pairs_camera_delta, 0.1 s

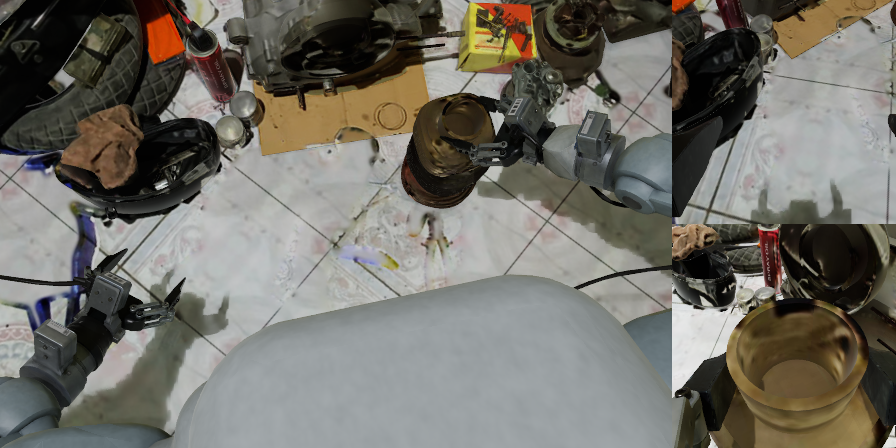R 187 -163 917, -76 -34 56, 49 -86 15, 69. L -278 62 906, 33 -57 75, 90 43 -7, 101. Camera 1186, 0 -17 -99

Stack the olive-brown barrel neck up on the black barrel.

R: position x=+5 y=-21 z=-15 rotation rx=+2.8 ry=-1.9 rz=+0.9 grip=-40 | L: position x=+0 y=+0 z=+0
